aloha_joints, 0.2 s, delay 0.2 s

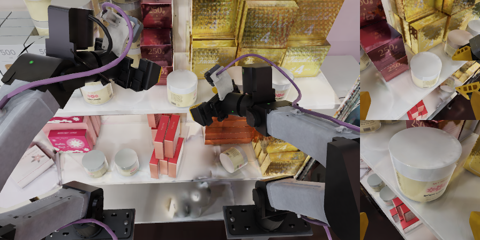R joints 10 58 26 1 -30 -19, 286 -81 57, 64 63 -43, 72 -70 5, 92. L joints -18 49 58 -37 19 9, 251 83 214, 70 -56 -43, -62 -78 0, 92. Camera -245 8 567, 67 -2 -75, -4 -100 0
[-0.313, 0.850, 1.019, -0.645, 0.329, 0.162, 0.99, 0.182, 1.009, 0.457, 0.026, -0.525, -0.331, 0.99]

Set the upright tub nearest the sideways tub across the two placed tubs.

[-0.301, 0.847, 1.025, -0.652, 0.358, 0.168, 1.00, 0.196, 1.018, 0.488, 0.029, -0.497, -0.316, 1.00]
